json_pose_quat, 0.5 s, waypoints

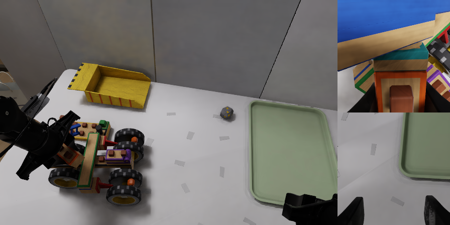R 197 -219 215, 59 28 -76, 15 -96 -24, 51. L 213 286 170, 26 -16 -95, 86 -41 31, 31. Camera -20 -9 693, 61 14 -78, 22 -97 0
{"right": {"position": [0.197, -0.219, 0.215], "rotation": [0.139, -0.938, -0.033, -0.317], "gripper": 0.051}, "left": {"position": [0.213, 0.286, 0.170], "rotation": [0.139, 0.835, 0.527, 0.069], "gripper": 0.031}}

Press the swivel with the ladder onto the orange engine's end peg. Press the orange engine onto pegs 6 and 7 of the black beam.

{"right": {"position": [0.195, -0.241, 0.215], "rotation": [0.063, -0.911, -0.146, -0.380]}, "left": {"position": [0.223, 0.351, 0.153], "rotation": [0.022, 0.646, 0.763, 0.010], "gripper": 0.000}}
